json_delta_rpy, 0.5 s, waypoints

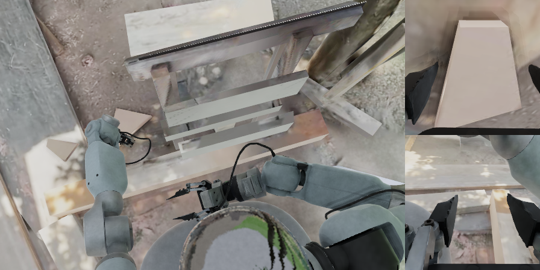R 205 75 418, 9 95 -29, 99 -6 11, 51. L 569 189 22, 24 -6 -97, 76 63 15, 91. Camera 122 25 1492, 22 -8 -97, -36 -93 0

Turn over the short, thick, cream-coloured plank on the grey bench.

{"right": {"position": {"x": 0.0, "y": 0.1, "z": 0.1}, "rotation": {"roll": -0.1, "pitch": 0.0, "yaw": 0.0}, "grip": 0.57}, "left": {"position": {"x": 6.5, "y": -8.3, "z": 61.2}, "rotation": {"roll": 5.8, "pitch": -5.5, "yaw": -14.9}, "grip": 1.00}}
